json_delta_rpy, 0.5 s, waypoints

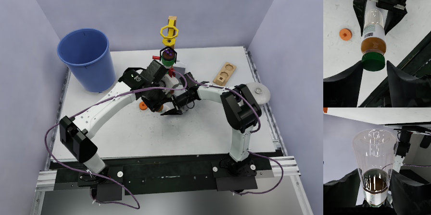R 276 18 120, -23 85 -47, -93 -33 -16, 51. L 251 45 215, 25 -34 -90, -84 -53 -3, 41. Camera -158 35 957, 47 -2 -88, -5 -100 0

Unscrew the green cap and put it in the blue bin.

{"right": {"position": {"x": -1.4, "y": -0.3, "z": 2.9}, "rotation": {"roll": 0.6, "pitch": -0.1, "yaw": 0.4}, "grip": 0.11}, "left": {"position": {"x": -3.0, "y": -1.2, "z": 0.8}, "rotation": {"roll": -2.2, "pitch": 26.2, "yaw": 59.7}, "grip": 0.00}}
